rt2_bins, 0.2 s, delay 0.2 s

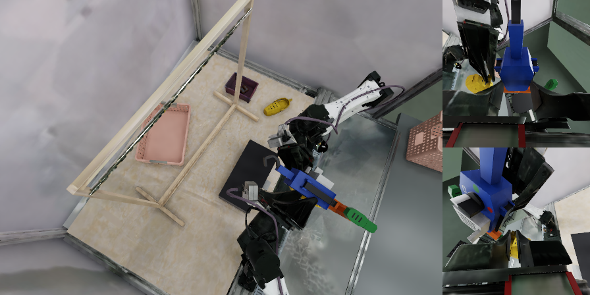R 49 17 361, -23 96 17, 66 28 -69, 14. L 43 65 426, -23 -95 21, -31 27 91, 62. Camera 206 209 1007, 14 -27 -95, -89 -46 0

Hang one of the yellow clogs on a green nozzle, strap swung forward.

0 128 128 128 128 128 128 255 128 128 128 128 128 128 193
